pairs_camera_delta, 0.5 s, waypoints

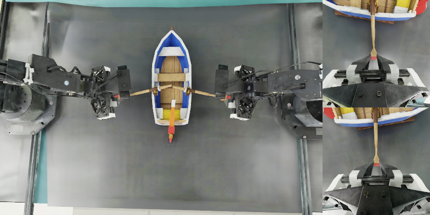R 209 -31 778, -28 12 95, 13 -98 16, 19. L -141 -34 790, 36 12 92, 13 98 -18, 19. Camera 816, -3 -18 -98

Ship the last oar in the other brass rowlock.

R: position x=-5 y=+23 z=-4 rotation rx=+1.3 ry=+2.1 rz=+12.0 grip=-19 | L: position x=+4 y=+24 z=-6 rotation rx=+0.6 ry=-2.1 rz=-11.2 grip=-19
